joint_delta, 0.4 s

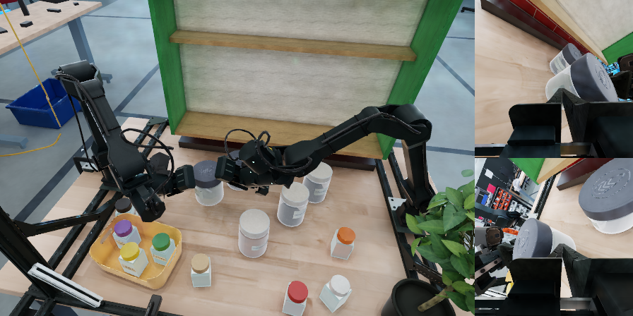R joints 11 119 79 0 27 75, -24 84 122, 33 75 -57, 37 -66 -66, 0. L joints -42 93 46 -44 -58 -139, -53 187 113, 64 -56 -53, -15 -77 62, 0. Camera -593 -34 717, 74 11 -66, 16 -99 1

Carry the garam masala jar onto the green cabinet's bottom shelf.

R484487537458498495500 L522446498468481508500
